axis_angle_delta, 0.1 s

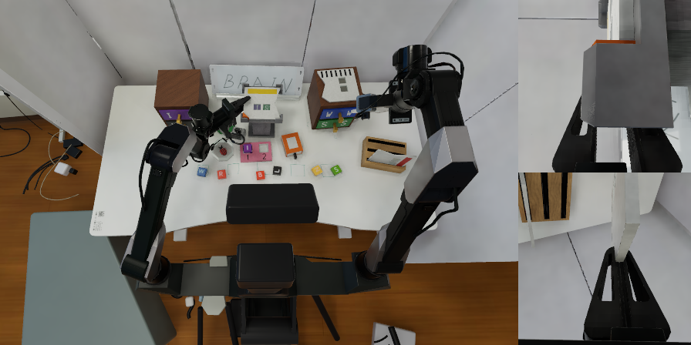R 400 -367 301, 38 -22 -90, 92 2 39, 5. L 525 41 144, 58 -82 1, 0 -1 -100, 25. Camera -10 8 983, 32 0 -95, -2 -100 0

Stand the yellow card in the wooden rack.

right position: -1.2 -2.7 -1.4; rotation: -0.39 0.68 -0.62 8.8; gripper: 0.0
left position: 0.0 0.0 0.0; gripper: 2.4
